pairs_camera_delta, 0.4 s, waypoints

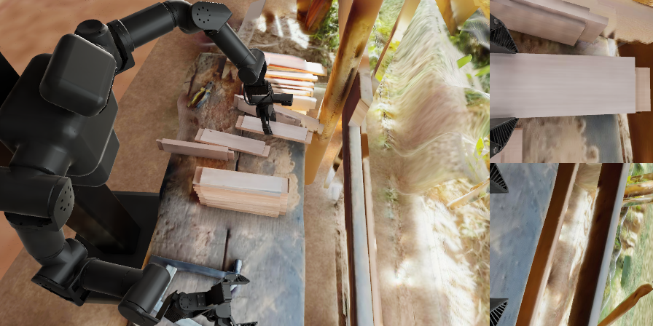R 35 414 916, 81 18 55, 19 82 -54, 108. L 120 -154 1381, 29 56 78, -25 83 -51, 70. Camera 1156, 0 -53 -85

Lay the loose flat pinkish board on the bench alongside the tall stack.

L: position x=-47 y=+42 z=-80 rotation rx=-0.5 ry=-1.1 rz=-2.1 grip=-41
